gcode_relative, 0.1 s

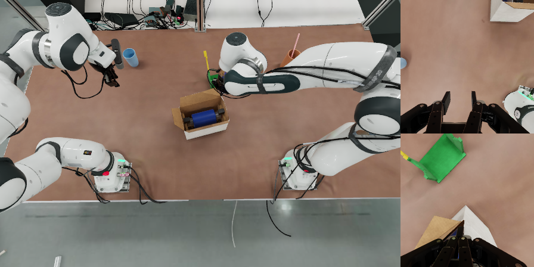R 332 -98 206, -1 3 -100, -50 -86 -2, 0. L 338 405 328, 0 0 -100, -97 -26 0, 43. Camera -151 9 1051, 30 1 -95, -1 -100 -1

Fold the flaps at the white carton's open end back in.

T1 G91 G1 X-5.2 Y1.2 Z-3.5
T2 G91 G1 X0.0 Y0.0 Z0.0 A0.0 B0.0 C0.0 S43.3
